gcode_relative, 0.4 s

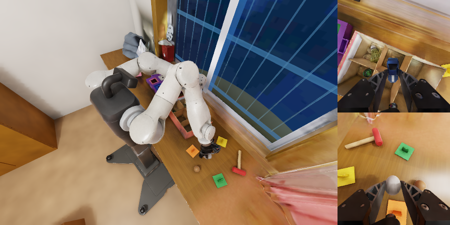R 242 -449 88, 3 -41 -91, -100 -5 0, 35. L 443 -155 161, 14 0 -99, 12 -99 1, 26. Camera -110 -435 913, 41 40 -82, 70 -71 0

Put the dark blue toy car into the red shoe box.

T1 G91 G1 X0.0 Y0.0 Z0.0 A0.0 B0.0 C0.0 S0.0
T2 G91 G1 X5.7 Y0.3 Z0.9 A0.7 B-0.8 C-0.1 S0.0
